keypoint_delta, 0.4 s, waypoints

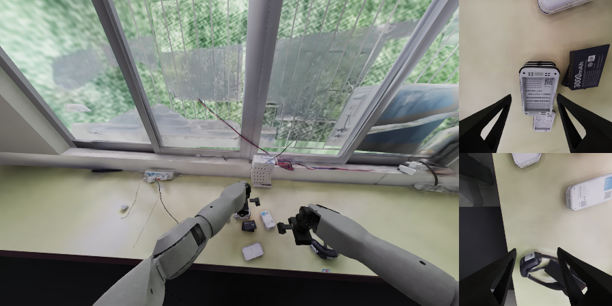R 321 775 292, 0 100 0, 0 0 100, 71. L 72 856 477, 0 100 0, -1 0 -100, 80. Base. Camera 905, 0 64 77, 100 0 0

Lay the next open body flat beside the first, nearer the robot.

R500500500500500496500500505 L500502499 B500500500
